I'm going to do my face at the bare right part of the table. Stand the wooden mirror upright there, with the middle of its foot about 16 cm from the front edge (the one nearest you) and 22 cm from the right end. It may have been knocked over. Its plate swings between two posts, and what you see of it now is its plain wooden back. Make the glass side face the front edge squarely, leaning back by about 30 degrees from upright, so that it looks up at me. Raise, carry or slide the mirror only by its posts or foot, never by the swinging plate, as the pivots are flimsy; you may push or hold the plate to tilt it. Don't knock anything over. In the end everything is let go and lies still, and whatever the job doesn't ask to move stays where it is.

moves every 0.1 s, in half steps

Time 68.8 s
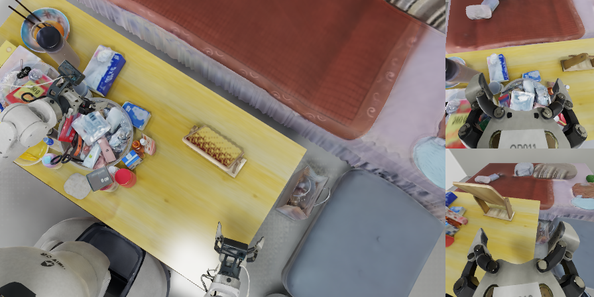C579 R519813256529527592595503470126e457830143 L409804357552560561577499436126e320811286

R494518521501504498488
R489536542503510497488
R479546555503510500476
R477546556504510501482
R480540550504508501490
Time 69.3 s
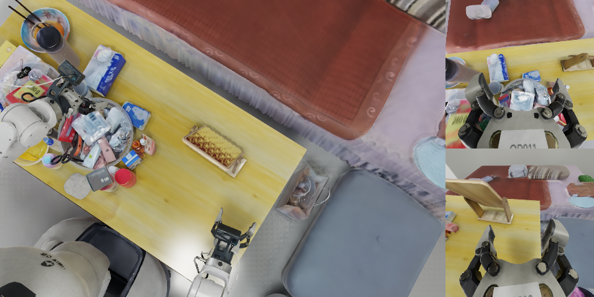C579 R517822266538524589592501461100e453834148 L409804357552560561577499436126e320811286

R481542552503508500480
R484542554504510498482
R479546558503510500488
R477546556503510500480
R479546558504510498481
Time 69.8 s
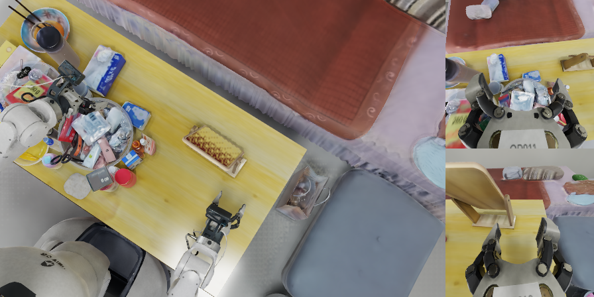C579 R514833279548521585587500451071e448838157 L409804357552560561577499436126e320811286

R481544554503508500488
R485528534
R490520528503504500486
R496522527503508497487
R489526530500506500492
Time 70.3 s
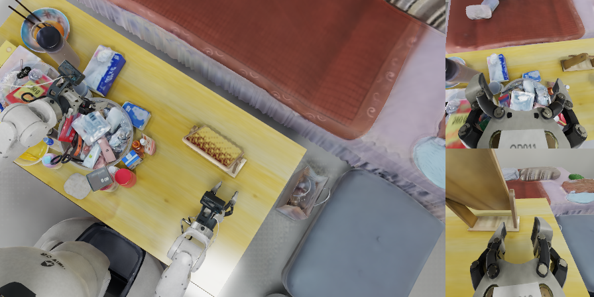C579 R511841288553519583584500446052e444839164 L409804357552560561577499436126e320811286

R491518524
R495512519503504500500
R497510516501504498492
R493512515500502500492
R496508512501502498495
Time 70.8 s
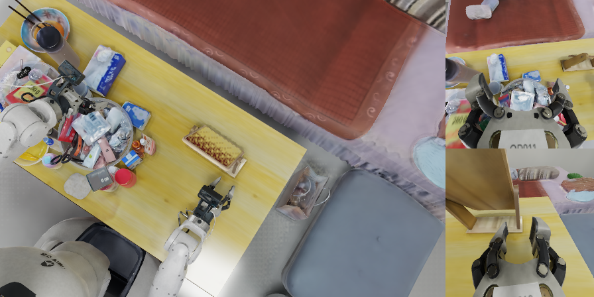C579 R510844292555518581583500444045e443840168 L409804357552560561577499436126e320811286

R496508512
R497510513500502500500
R500506510
R499502504
hold
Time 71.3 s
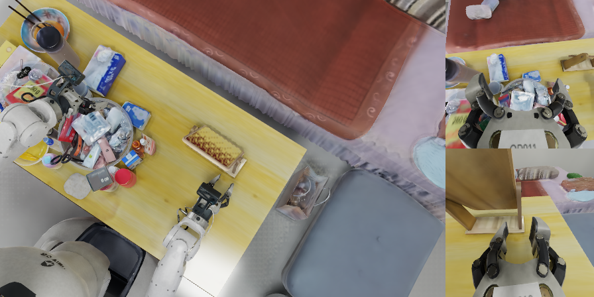C579 R509846294556518581582499443044e442840171 L409804357552560561577499436126e320811286

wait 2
R512504517
R523510532
R531512541
R531514544
R528510538500502500500
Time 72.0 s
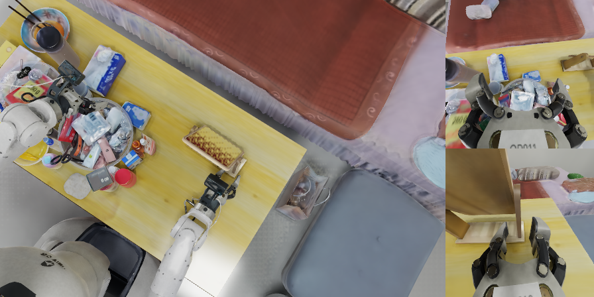C579 R515849302557517581582499443044e446839178 L409804357552560561577499436126e320811286

R522508533
R515504523
R510502516
R504500508500500503460
R500500503500500503460
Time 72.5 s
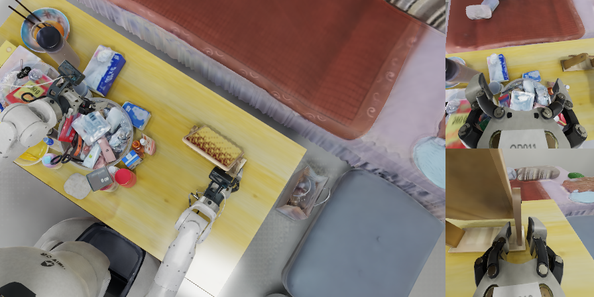C579 R518850306557518580582500442022e448838184 L409804357552560561577499436126e320811286

R500500500500500500469
R502498501500500500488
R502498501500500500489
R500498500500500500489
R500498500501500498489
R500488500
R500478500
R500468500
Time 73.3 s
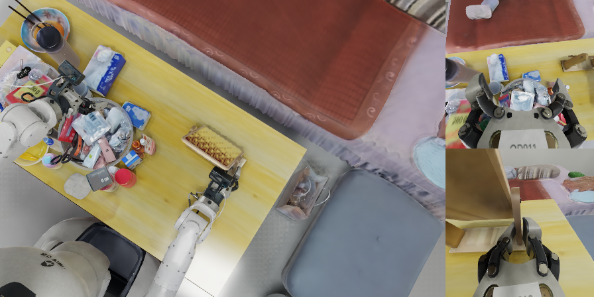C579 R518849306557519580582499442011e448838184 L409804357552560561577499436126e320811286

R502462501
R503456503
R503456503
R503464503
R505470504
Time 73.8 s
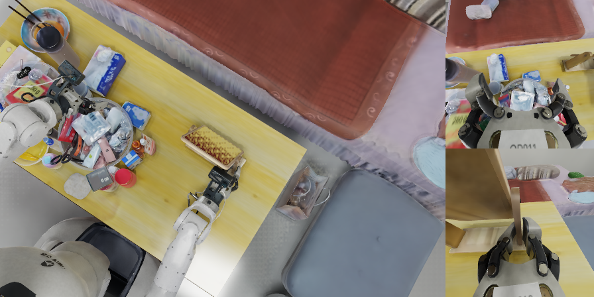C579 R518845305557520580582499442011e448838183 L409804357552560561577499436126e320811286

R505476504
R505478504
R505478504
R503478503
R503482503
R500490503
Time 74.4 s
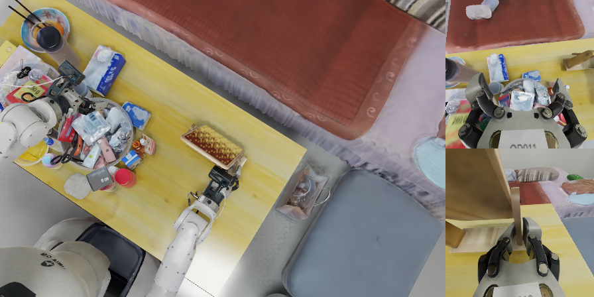C579 R518843306557518580582499442011e448838183 L409804357552560561577499436126e320811286

R502494501
R500498500
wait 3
R489502473
R477504445
R473510429
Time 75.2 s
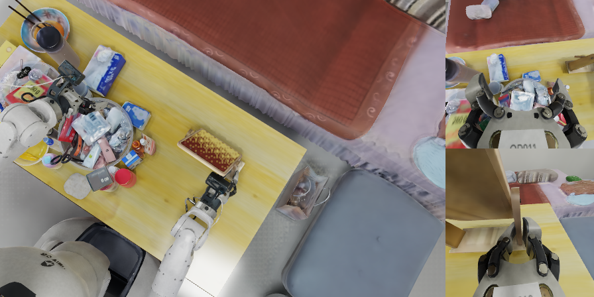C579 R515842299557517581582500442011e446839177 L409804357552560561577499436126e320811286

R471512428497498503490
R473510432
R473508432
R472508430
R471508428
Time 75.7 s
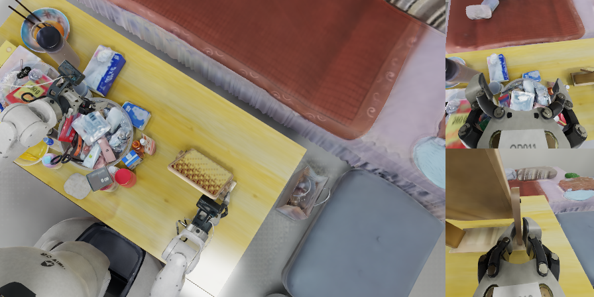C579 R508842283556518581582500443011e440839160 L409804357552560561577499436126e320811286

R484508453
R484508453
R477504440
R470506429
R481510454
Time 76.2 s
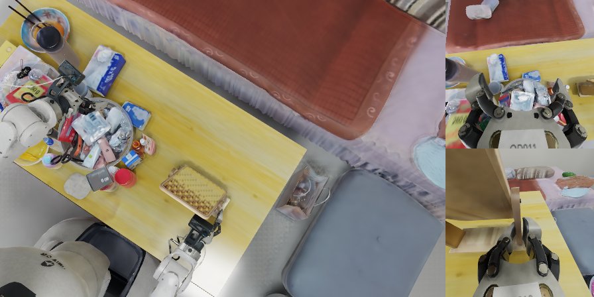C579 R503842270556518581582500443011e434836146 L409804357552560561577499436126e320811286

R481512454497498500490
R477510440
R472512430
R483512455
R485514462
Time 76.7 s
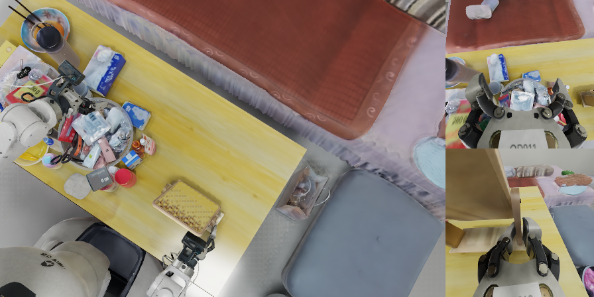C579 R498844258555518581583500444011e428830135 L409804357552560561577499436126e320811286

R485514462
R483518460499498502490
R485516467
R492512478
R493512484
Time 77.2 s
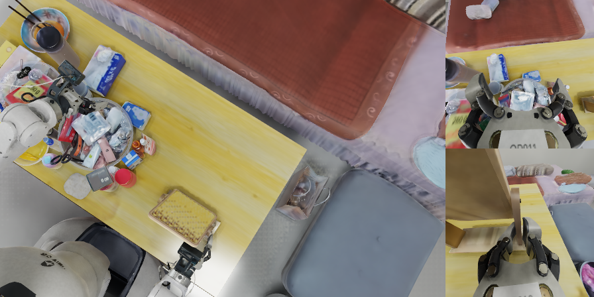C579 R495846251555517582583500444011e425825129 L409804357552560561577499436126e320811286

R493512484
R493514484
R494514485
R494514485
R494518488
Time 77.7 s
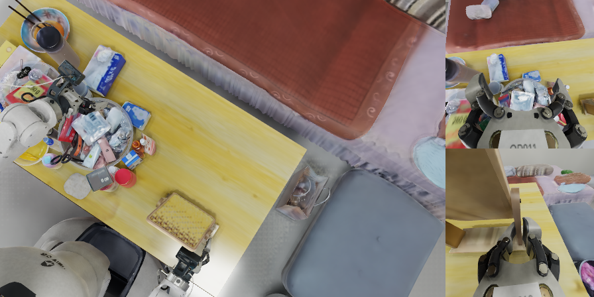C579 R494847248555517582583500444011e424823127 L409804357552560561577499436126e320811286

R496520489
R498516493
R498512496
R498510496
R498508496
R498508496
R498508496
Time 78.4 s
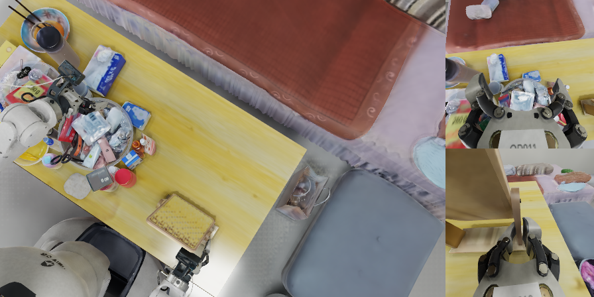C579 R494849247555518582583500444011e423823126 L409804357552560561577499436126e320811286

R500506497
R500504497
hold
hold
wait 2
R500500500500500500517
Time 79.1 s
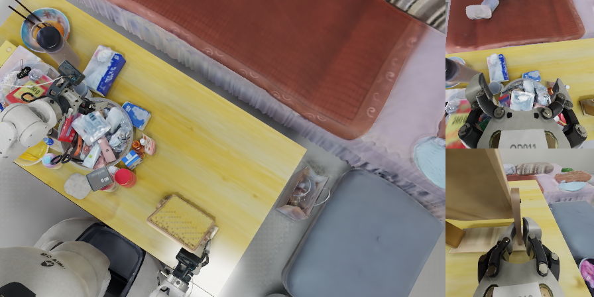C579 R494849247555518582583501444012e423822126 L409804357552560561577499436126e320811286

R500500500500500500517
R500504500497500500513
R498510499
R500506500
R500504500
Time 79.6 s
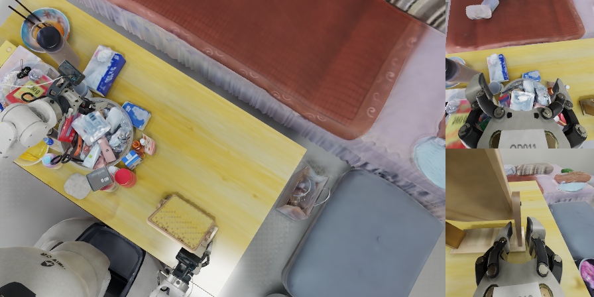C579 R494849247555518582583500444026e424822126 L409804357552560561577499436126e320811286

R500504500
R493504489499488502500
R487502481499478502500
R491500470496472499500
R492496468494468498500
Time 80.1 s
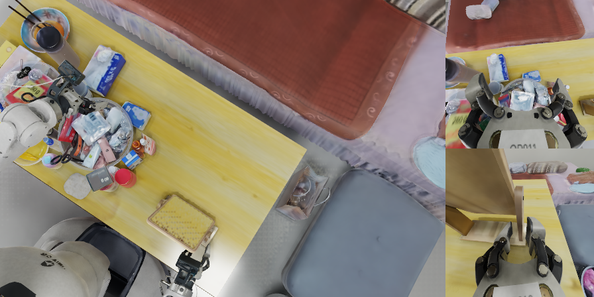C579 R491849244540519590591501459026e429817120 L409804357552560561577499436126e320811286

R504490470487468497500
R513486472484468497500
R522474476480470496496
R529472477475472495500
R526454487477472494492
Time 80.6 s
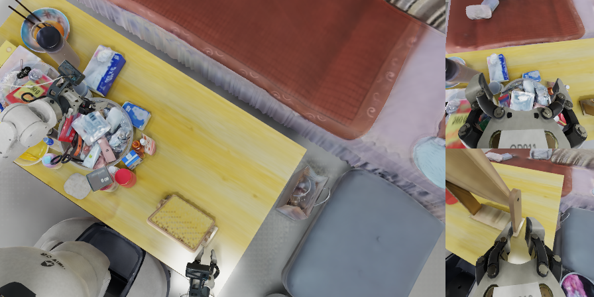C579 R494844238514535593599497487022e446807113 L409804357552560561577499436126e320811286

R522448492474472494494
R517432501474470494491
R515422507477470494494
R514416511478470492492
R514416511477470494495
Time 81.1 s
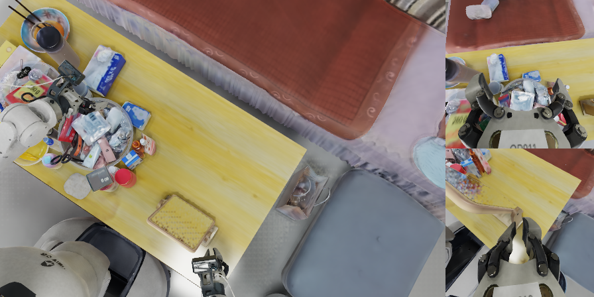C579 R496827239490555583599496515010e468796116 L409804357552560561577499436126e320811286

R510418516477472494495
R505422519478474492500
R482440529482476493494
R465454536485480496500
R471476523491488498500
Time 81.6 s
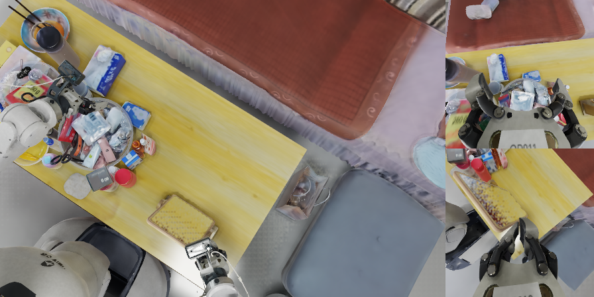C579 R492812245475569568593498536000e489783127 L409804357552560561577499436126e320811286

R467488525495494496500
R449496531493494499500
R433494535493488499500
R460498521496492499500
R465498518497494500500
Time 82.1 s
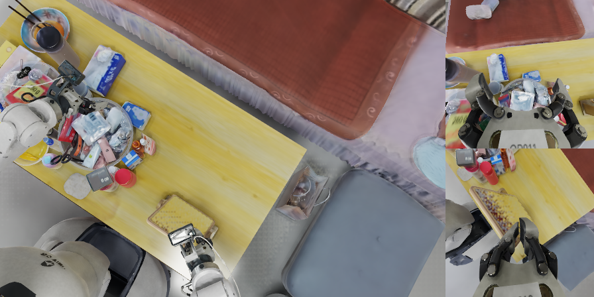C579 R482811251473572564591498541000e495777134 L409804357552560561577499436126e320811286

R462498521497496500500
R458498520496494499500
R466500516496494499500
R474500513
R485500506
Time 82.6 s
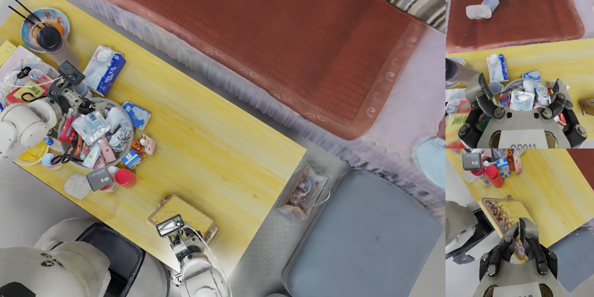C579 R474810256471574561590499543000e499772139 L409804357552560561577499436126e320811286

R486500504
R485500506
R482500506497496500500
R484502507
R488502508
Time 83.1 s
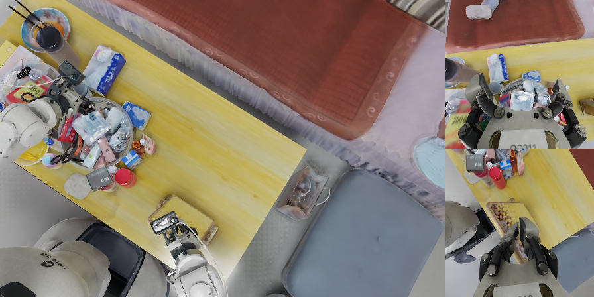C579 R471810257471574560589499545000e500770142 L409804357552560561577499436126e320811286

R488502506
R490502502
R493502499
hold
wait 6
R490514481
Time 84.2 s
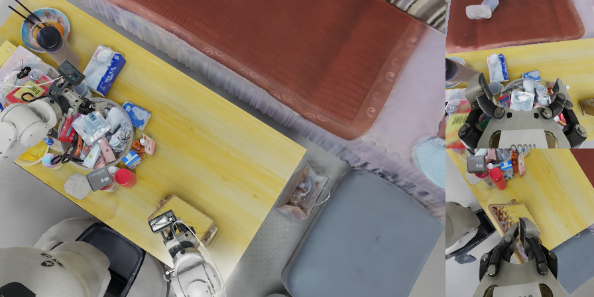C579 R469811257470574560589499545000e500770141 L409804357552560561577499436126e320811286

R478528461
R473540447503500503500
R476542444505500504500
R480536455
R489540457508500506500
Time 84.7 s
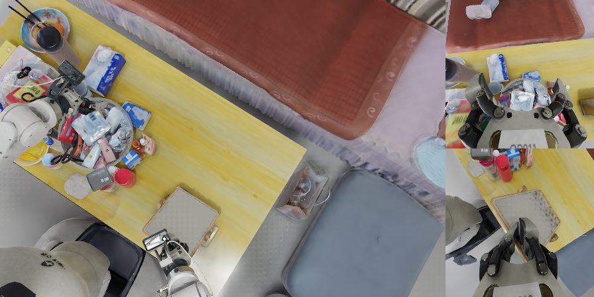C579 R465819246469572563589499545000e490781129 L409804357552560561577499436126e320811286

R495550455514500509500
R497548459510502510500
R504550467511502509500
R512558469514502509500
R514558470510504510500
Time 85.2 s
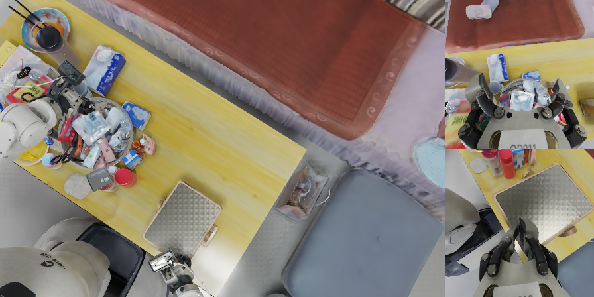C579 R465832237465561571589499545000e473792116 L409804357552560561577499436126e320811286

R521558481511502509500
R527564489514502509500
R528558492509504508500
R527554499508502506500e508506506
R528548507509500505500e525498513
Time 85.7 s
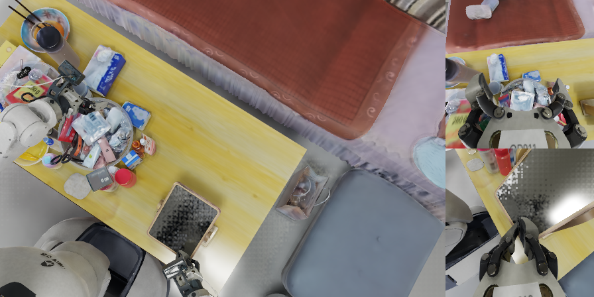C579 R471845236462550577589499545000e468796115 L409804357552560561577499436126e320811286

R526548503505500504500
R517530501
R515522507502502501500
R514520511e536482516
R514520511e541474516
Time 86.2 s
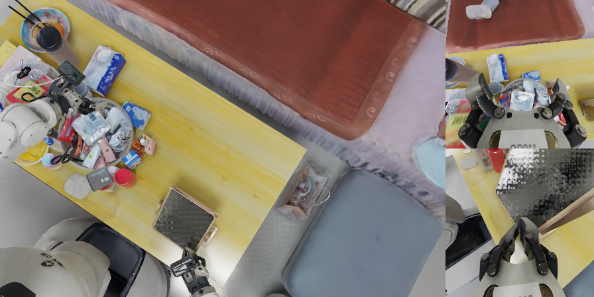C579 R474852238461547579590499544000e473796118 L409804357552560561577499436126e320811286

R509520505
R507518504499500502500
R507510504
R509510505
R509510508e524486515
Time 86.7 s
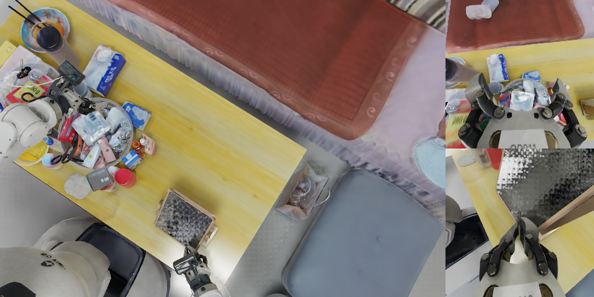C579 R476855239461547579590500544000e478794120 L409804357552560561577499436126e320811286

R511512509e529482516
R506510502
R503506500
hold
hold
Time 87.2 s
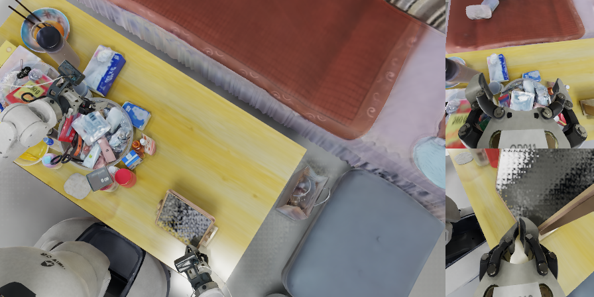C579 R476856240461548579590500544000e480792121 L409804357552560561577499436126e320811286

R504498501
R504498501
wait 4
R511486478503500500514
R522470454504500501510
R542458439507502504532
R556450437511502506526e468480469
R566452441511502506540e485474480
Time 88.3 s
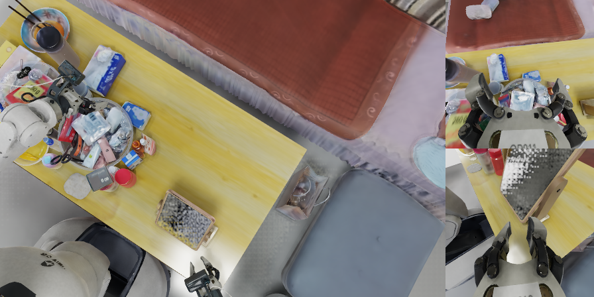C579 R485846228458540582589500545037e473790115 L409804357552560561577499436126e320811286

R565458445509502505531
R554468459507502504532
R541478469504502501519e514464499
R518494481500500500510
R504504493
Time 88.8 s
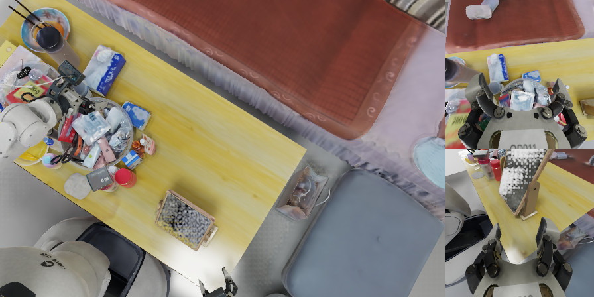C579 R495839221459534584590499544075e473784114 L409804357552560561577499436126e320811286

R497504497
hold
hold
hold
hold
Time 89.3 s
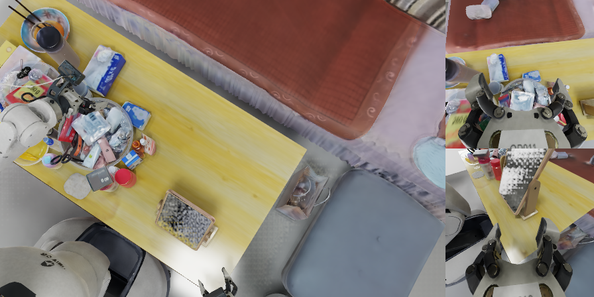C579 R495839220458535584590500544075e474784114 L409804357552560561577499436126e320811286

hold
hold
hold
hold
hold
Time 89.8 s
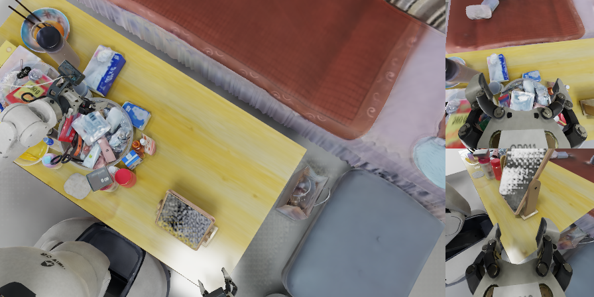C579 R495839220458535584590500545075e474784114 L409804357552560561577499436126e320811286

hold
hold
hold
hold
hold
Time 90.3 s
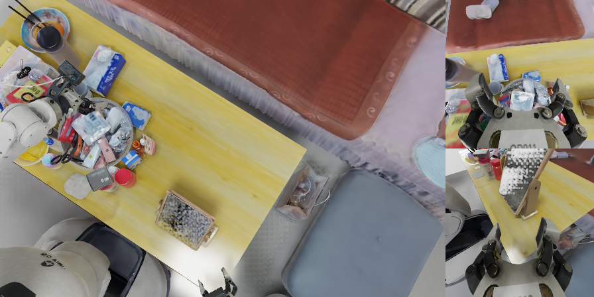C579 R495839220458535584590500545075e474784114 L409804357552560561577499436126e320811286

done
